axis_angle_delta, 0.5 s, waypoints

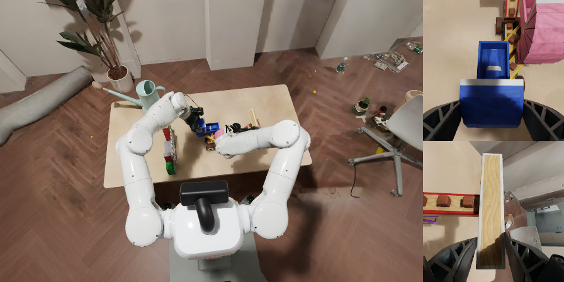R 470 -270 212, 55 -66 -51, 6 -58 81, 31. L 551 20 178, 4 -42 -91, -100 -10 0, 61. Camera -138 -21 1304, 46 -1 -89, -6 -100 -2

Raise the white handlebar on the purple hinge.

right position: 0.4 0.8 1.0; rotation: -0.98 -0.15 0.09 9.8; gripper: 0.0
left position: -0.8 -1.5 0.0; rotation: -0.09 0.85 -0.52 0.2; gripper: 2.0
